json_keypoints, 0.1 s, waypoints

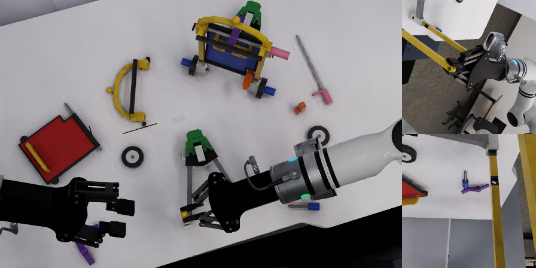R 244 43 228, 0 94 -35, -100 -2 -4, 10. L 247 132 369, -37 -86 -35, 43 -49 76, 37. Camera 163 50 978, 25 -7 -97, -27 -96 0
{"right": {"points": [243.9, -69.2, 269.5, 258.4, 43.4, 228.1, 228.8, 43.0, 227.0]}, "left": {"points": [291.1, 235.3, 409.9, 259.2, 117.8, 390.1, 234.4, 145.7, 346.9]}}

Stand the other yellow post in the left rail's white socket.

{"right": {"points": [243.5, -69.4, 258.2, 254.3, 43.1, 216.5, 234.4, 42.9, 215.8]}, "left": {"points": [292.0, 235.1, 409.8, 259.1, 117.9, 390.2, 234.7, 145.5, 347.5]}}
